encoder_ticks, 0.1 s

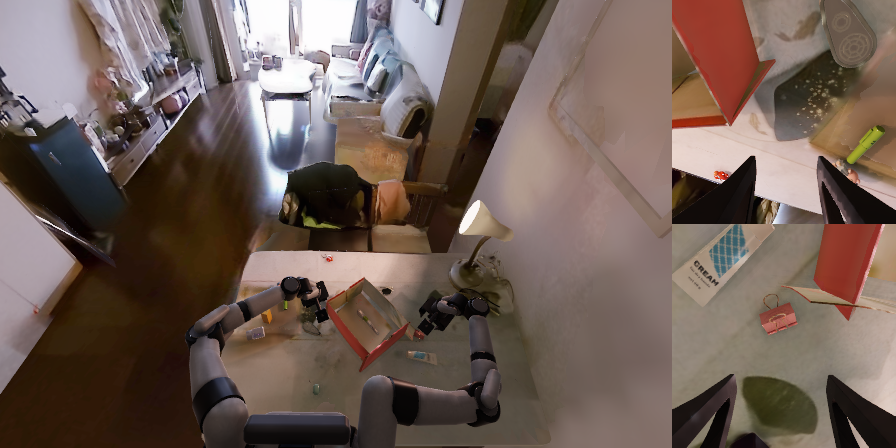R joints -21 69 -6 -83 -20 -59 -80, 438 -423 140, 7 13 -99, 68 72 14, 59. L joints -64 27 -66 -88 -38 -13 -67, 518 13 144, 27 -4 -96, -37 92 -14, 39. Camera -117 -56 1207, 71 -1 -71, 1 -100 2
1808,2829,1984,1103,1825,1377,1138,59,1322,2356,1292,1051,1617,1903,1283,39

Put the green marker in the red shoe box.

1818,2838,1985,1090,1826,1389,1146,60,1316,2429,1252,1042,1533,1859,1335,40
